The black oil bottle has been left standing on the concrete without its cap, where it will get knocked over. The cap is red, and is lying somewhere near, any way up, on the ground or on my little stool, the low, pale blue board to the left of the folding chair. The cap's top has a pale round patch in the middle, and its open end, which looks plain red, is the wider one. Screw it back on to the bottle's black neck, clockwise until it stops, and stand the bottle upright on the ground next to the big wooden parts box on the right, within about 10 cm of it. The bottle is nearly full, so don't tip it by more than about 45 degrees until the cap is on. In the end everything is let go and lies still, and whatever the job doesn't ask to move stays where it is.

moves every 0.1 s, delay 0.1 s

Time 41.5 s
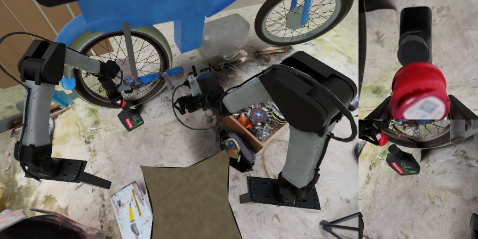C560 R499647356437562546575535556096 L407688387499600497549498413049

L502508502
L502508502
L502508503
L502508503
L502508502
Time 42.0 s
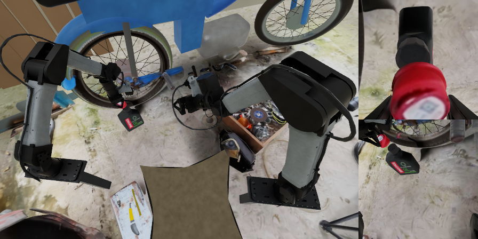C560 R499648356437562546575535556096 L407691387499600497549498413049

L502508502
L502508502
L502508502
L502508502
L502508502
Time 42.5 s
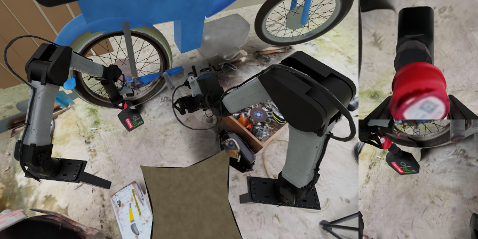C560 R499648356437562546575535556096 L407695387499600497549498413049

L502508502
L502508502
L502509502
L502508502
L502508502
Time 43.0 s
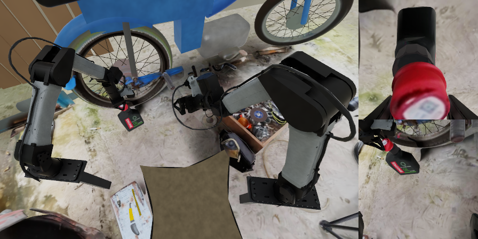C560 R499648356437562546575535556096 L407698387499600497549498413049

L502508502
L502508502
L502509500
L501511498
L500512496
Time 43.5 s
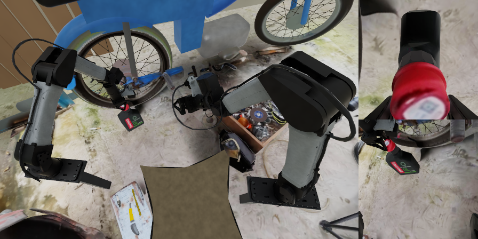C560 R499648356437562546575535556096 L407700389500600499549499413049

L499514494
L499514494
L499512494
L499512494
L499512494
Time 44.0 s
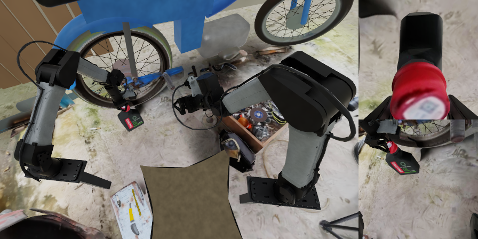C560 R499648356437562546575535556096 L408704389501600499549499413049

L498512494
L499512494
L499513494
L499512494
L500512494
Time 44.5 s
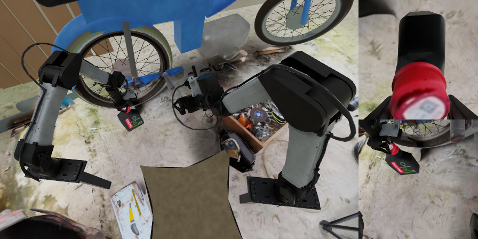C560 R499648356437562546575535556096 L407707389500600499549499413049

L499515494
L500500500500500500490
L500500500
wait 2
L500502501500508501490
L500503501500516501490
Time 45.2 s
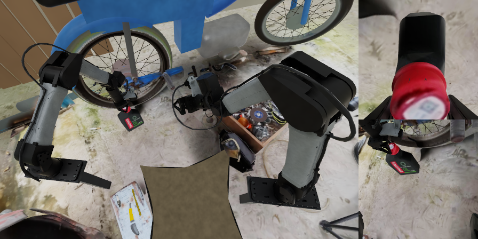C560 R499648356437562546575535556096 L408707389500600499549499413049

L500503500500531501490
L500503499500543501490
L499503501500544501490
L499503502500541501490
L500503501500542501490
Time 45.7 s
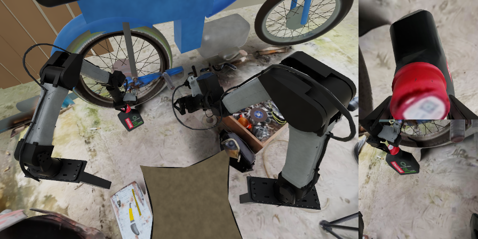C560 R499648356437562546575535556096 L407707390500600499516499401049

L500503500500545500490
L500503500500548500490
L500503499500549500490
L500503499500545500490
L501503500500541500490
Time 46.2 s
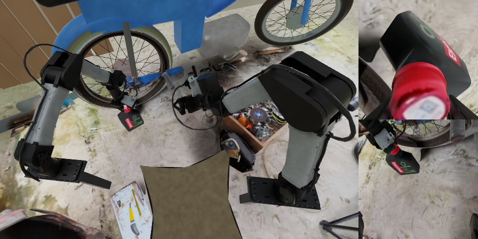C560 R499648356437562546575535556096 L407707391499600499466499406049

L501503499500535500490
L501503499500529500490
L501503498500520500490
L501503497499514500490
L500503497499509500490
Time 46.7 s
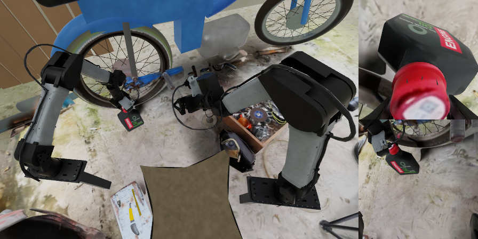C560 R499648356437562546575535556096 L407707392499600500438499422049

L500503497500507500490
L501503498500506500490
L500503497499505500490
L500503497499505500490
L501504497500505500490
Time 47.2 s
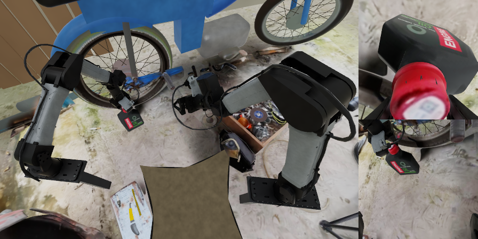C560 R499648356437562546575535556096 L407707392499600500435499424049

L501503498500505500490
L500503497499505500490
L500503497499505500490
L501503497500504500490
L501503498500504500490
L500503497499504500490
L500503497499504500490
L501503497500504500490
L501503498500504500490
L500503497499504500490
L500503497499504500490
L501503497500504500490
L501503498500504500490
L500503496499504500490
L500503497499504500490
L500503497499504500490
L501503498500504500490
L501508498500504500490
L500513497499504500490
L500516496499504500490
L500516496499504500490
L501516495500490499490
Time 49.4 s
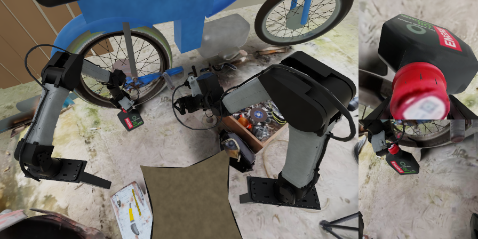C560 R499648356437562546575535556096 L407707392499600499435499424049

L501516495500475499490
L500516493500468499490
L499516491500463499490
L499516492500456500490
L498516492500448500490
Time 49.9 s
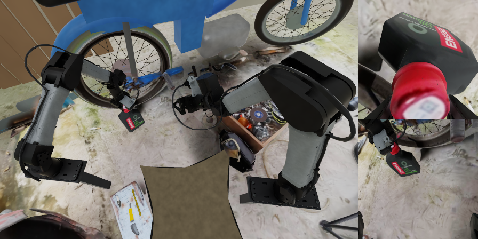C560 R499648356437562546575535556096 L408707392500600498454498411049

L498516492500450501490
L500500500500500500490
L500500500500500500490
L499500507501508500490
L498500507501505501490
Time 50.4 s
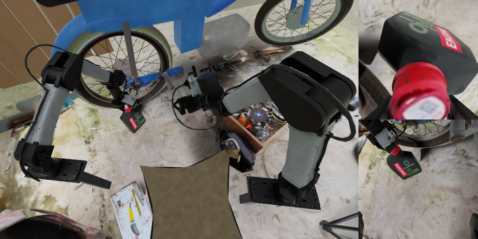C560 R499648356437562546575535556096 L409707391502600497474497404049

L498500506502504501490
L498500506502503501490
L499500505502502501490
L499500505502502500490
L500500505502508501490
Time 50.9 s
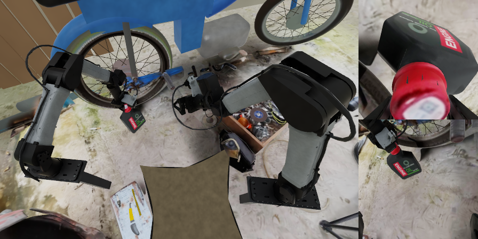C560 R499648356437562546575535556096 L408707391502600496472497404049

L500500504503515501490
L501500504503522502490
L502500502503526502490
L503500501503530502490
L504501500503531502490
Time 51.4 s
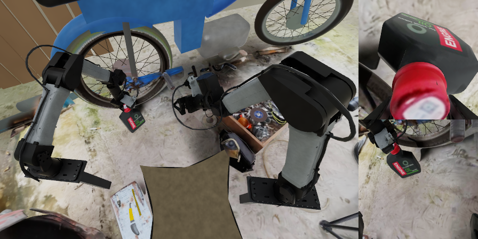C560 R499648356437562546575535556096 L408707392501600497456498410049

L504501499503531502490
L504500497502529502490
L505501496501522501490
L505501495501516501490
L505501495501512501526
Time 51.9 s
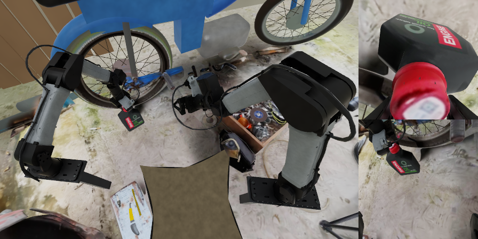C560 R499648356437562546575535556096 L407707393499600499435499424049

L505501494500509500526
L505500494500508500521
L504500492499506500500
L503500492499505500500
L503500492499505500500
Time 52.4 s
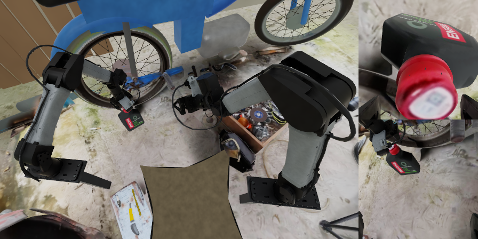C560 R499648356437562546575535556096 L408707394499600501431500427073

L504503491499500500500
L506505490499496500500
L506507488499491500500
L507508486498490500500
L505507485498471500500
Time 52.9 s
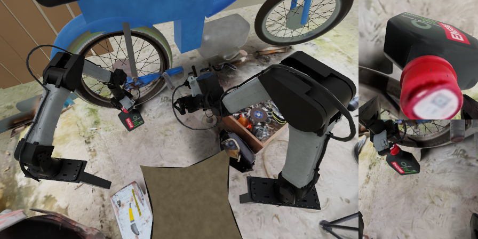C560 R499648356437562546575535556096 L409707394499600502435501424073

L504506486498452499500
L503506487498437499500
L502505490499429499500
L502505490499425499500
L502505490498423499500
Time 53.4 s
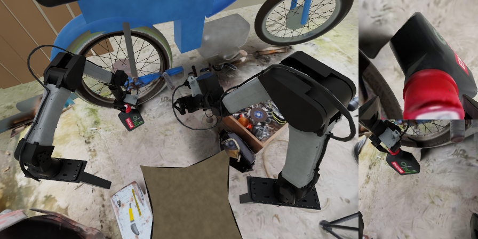C560 R499648356437562546575535556096 L410708393499600502492501400073

L501505489498444499500
L501504490498466500500
L502504489498484500500
L502504489498493500500
L502504489498497501500
